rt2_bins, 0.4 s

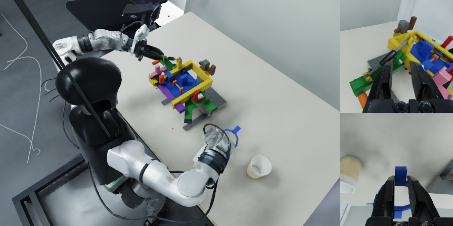R 287 -251 114, 36 1 -93, -3 100 0, 15. L 329 123 262, 64 -70 -31, -68 -71 19, 24. Camera -35 -357 824, 34 40 -85, 76 -65 0

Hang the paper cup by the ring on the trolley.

0 146 140 164 104 91 155 255 123 97 155 55 111 130 178
